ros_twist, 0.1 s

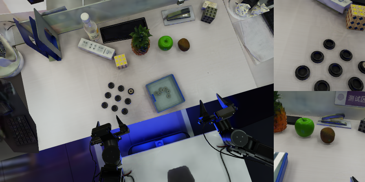R 249 -199 148, 99 10 -11, 11 -99 5, 75. L 276 259 137, 88 2 -47, 6 -100 8, 81. Camera 274 132 882, 13 -4 -99, -26 -96 1

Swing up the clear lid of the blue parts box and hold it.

right_twist: {linear: {x: 0.005, y: 0.133, z: -0.043}, angular: {x: -0.03, y: 0.27, z: 0.07}}
right_gripper: {position: 0.068}
left_twist: {linear: {x: 0.052, y: -0.041, z: -0.002}, angular: {x: -0.08, y: 0.59, z: 0.17}}
left_gripper: {position: 0.080}
